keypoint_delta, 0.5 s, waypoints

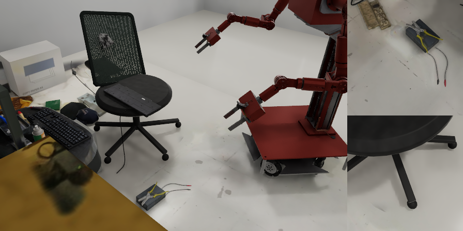R 168 813 2004, -73 68 -6, -6 2 100, 94. L 268 860 1201, -74 67 -6, -7 2 100, 94. Base. Head 0 50. Camera 1497, 0 56 83, 100 0 0

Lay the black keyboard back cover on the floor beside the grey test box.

R500500500500500500500500500 L501501500499499500499499500 B520486472
